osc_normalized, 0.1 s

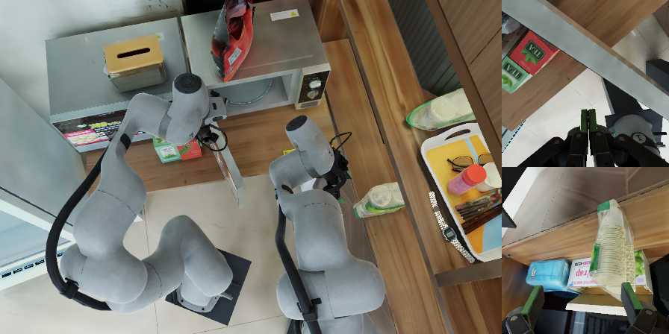R 375 -138 246, -14 -63 -77, 98 0 -18, 86. L 340 352 327, -3 0 -100, -13 -99 0, 0. Camera -111 11 1589, 32 12 -94, 35 -94 0

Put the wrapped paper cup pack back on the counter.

[0.033, -0.081, -0.009, 0.068, -0.004, 0.089, -1.00, 0.000, 0.000, 0.000, 0.000, 0.000, 0.000, 1.00]
